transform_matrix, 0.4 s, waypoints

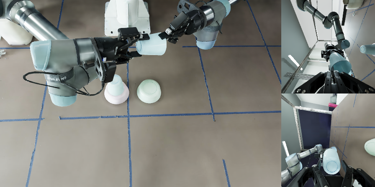R 462 50 325, -30 92 -26, 6 -25 -97, 77. L 442 113 343, 55 -82 11, 3 -11 -99, 4. Camera 854 -7 804, -41 7 -91, 6 100 5
right matrix: 0.951 0.059 -0.303 0.462 0.308 -0.251 0.918 0.050 -0.022 -0.966 -0.257 0.325; gripper: 0.077
left matrix: -0.832 0.031 0.554 0.442 -0.554 -0.115 -0.825 0.113 0.039 -0.993 0.113 0.343; gripper: 0.004

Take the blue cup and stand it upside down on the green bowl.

right matrix: 0.951 0.060 -0.303 0.463 0.309 -0.250 0.918 0.050 -0.021 -0.966 -0.256 0.324; gripper: 0.022
left matrix: -0.832 0.031 0.554 0.442 -0.554 -0.116 -0.825 0.113 0.038 -0.993 0.114 0.344; gripper: 0.002
